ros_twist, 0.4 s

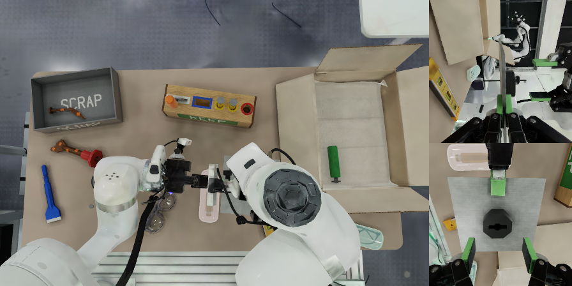R 419 -93 222, 0 1 -100, 100 -8 0, 68. L 422 -27 161, -8 -100 1, 1 1 100, 5. Camera 445 -2 904, 11 1 -99, 1 -100 -1

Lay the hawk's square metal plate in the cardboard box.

right_twist: {linear: {x: -0.005, y: 0.012, z: -0.004}, angular: {x: 0.00, y: -0.02, z: 0.05}}
right_gripper: {position: 0.068}
left_twist: {linear: {x: 0.000, y: 0.000, z: 0.000}, angular: {x: 0.00, y: 0.00, z: 0.00}}
left_gripper: {position: 0.000}
